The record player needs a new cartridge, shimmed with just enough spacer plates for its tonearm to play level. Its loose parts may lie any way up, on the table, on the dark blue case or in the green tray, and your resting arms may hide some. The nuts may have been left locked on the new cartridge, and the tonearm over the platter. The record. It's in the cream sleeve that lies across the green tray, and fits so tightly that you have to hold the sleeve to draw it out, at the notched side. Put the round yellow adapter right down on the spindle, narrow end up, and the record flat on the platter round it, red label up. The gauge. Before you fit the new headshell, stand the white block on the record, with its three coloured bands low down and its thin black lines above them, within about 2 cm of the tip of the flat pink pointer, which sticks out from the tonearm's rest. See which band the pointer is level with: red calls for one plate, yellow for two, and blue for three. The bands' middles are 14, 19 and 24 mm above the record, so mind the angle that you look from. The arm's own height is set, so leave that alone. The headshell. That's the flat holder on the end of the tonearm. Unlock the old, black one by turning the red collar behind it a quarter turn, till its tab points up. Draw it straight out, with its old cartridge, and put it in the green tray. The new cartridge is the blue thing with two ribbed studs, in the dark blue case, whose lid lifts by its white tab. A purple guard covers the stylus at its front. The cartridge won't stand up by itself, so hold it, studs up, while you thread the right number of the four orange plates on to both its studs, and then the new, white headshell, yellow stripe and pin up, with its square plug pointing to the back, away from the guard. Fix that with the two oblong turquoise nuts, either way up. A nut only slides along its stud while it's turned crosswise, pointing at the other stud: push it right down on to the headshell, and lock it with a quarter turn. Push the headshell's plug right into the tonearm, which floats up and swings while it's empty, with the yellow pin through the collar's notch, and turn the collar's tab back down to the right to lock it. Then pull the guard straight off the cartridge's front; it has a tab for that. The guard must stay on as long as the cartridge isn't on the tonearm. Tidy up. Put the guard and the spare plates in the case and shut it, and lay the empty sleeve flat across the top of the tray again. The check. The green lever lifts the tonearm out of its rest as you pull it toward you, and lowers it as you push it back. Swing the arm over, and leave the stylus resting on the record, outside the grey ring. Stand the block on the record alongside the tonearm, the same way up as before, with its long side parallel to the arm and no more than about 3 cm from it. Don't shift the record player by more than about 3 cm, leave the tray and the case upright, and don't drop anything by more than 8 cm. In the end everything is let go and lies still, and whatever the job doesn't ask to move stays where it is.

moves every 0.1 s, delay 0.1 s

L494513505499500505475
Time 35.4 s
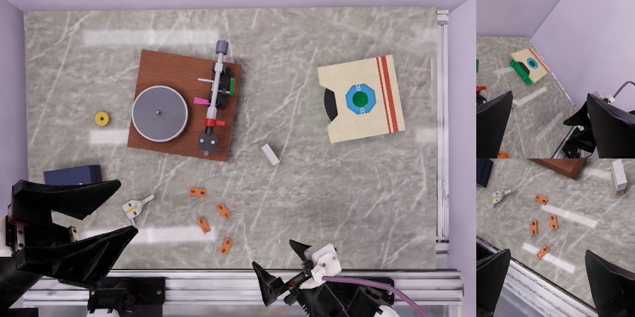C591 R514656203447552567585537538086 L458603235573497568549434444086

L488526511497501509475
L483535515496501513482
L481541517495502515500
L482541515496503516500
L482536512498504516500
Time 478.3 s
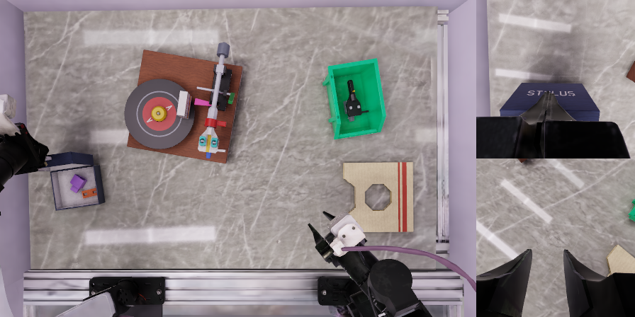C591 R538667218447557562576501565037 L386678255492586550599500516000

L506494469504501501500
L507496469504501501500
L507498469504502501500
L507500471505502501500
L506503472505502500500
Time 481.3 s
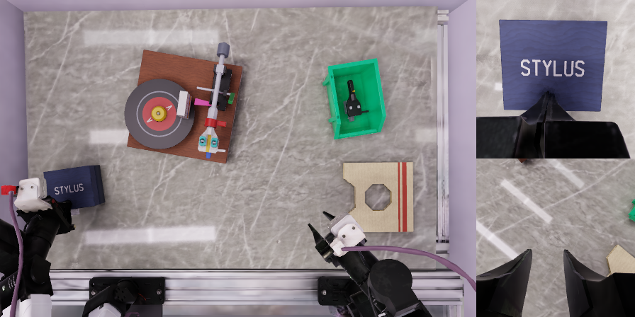C591 R538667218447557562576501565037 L390695223490577563599501515000

L503503499
L503503498
L503503498
L502503498
L502503498
R510505502496503499536 L502488493
R520510503493506497536 L502474489
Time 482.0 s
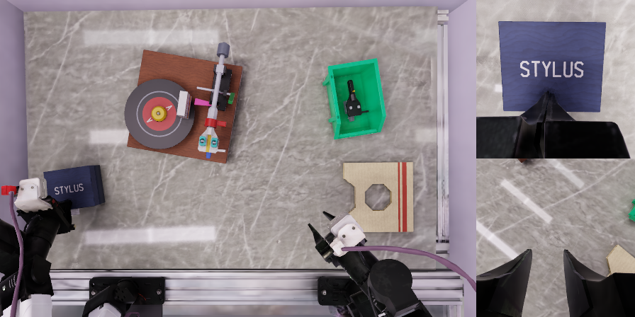C591 R538667218447557562576501565041 L390695223490576564599501515000

R529516504489508496527 L503460484
R523513500491505496500 L500458489
R525515499488504496500 L496462498503501503500
R528514499487505496500 L497476501503501503500
R528511499488505497500 L497485502
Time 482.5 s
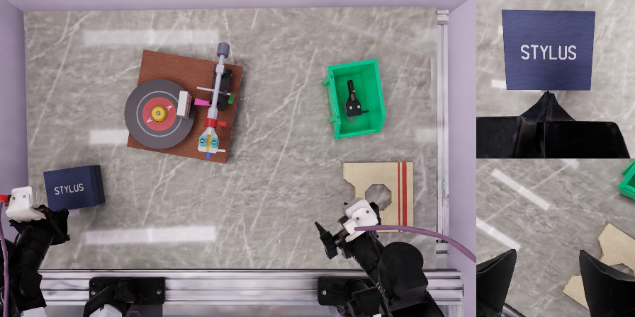C591 R548673220457567561584503554073 L392688219492578562599498515000

R532513500487506496500 L495484504503500503500
R531516498486505496500 L494483506504500504500
R527514498487504497500 L493483507504500504500
R531515499487505496500 L493483507504500504500
R531515498486505496500 L493485506504500504500
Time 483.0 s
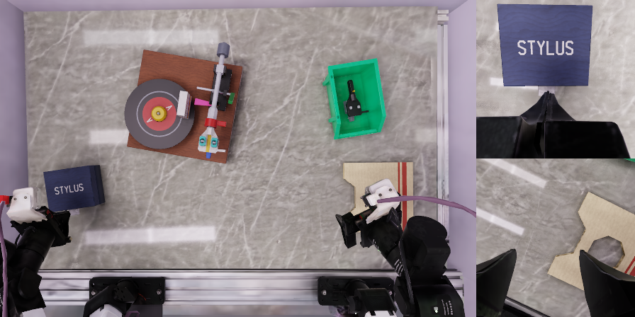C591 R563680222471579553591507541073 L392686219493578562599498514000

R528511499488505497500 L496492503502500502500
R531514500487506497500 L498498501
R534516499486507496500
R532513500487506496500
R535515500486507495500
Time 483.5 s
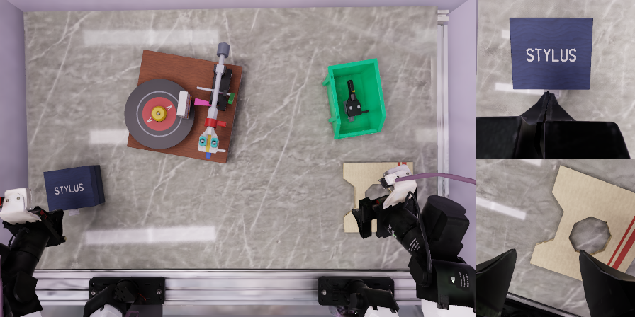C591 R574686223478587544595509530073 L391684219491576564599500514000

R536515499485507494500 L500502500
R533513498487507495500 L500502500
R536515498485508494500
R537516497484509494500
R533513498486508495500
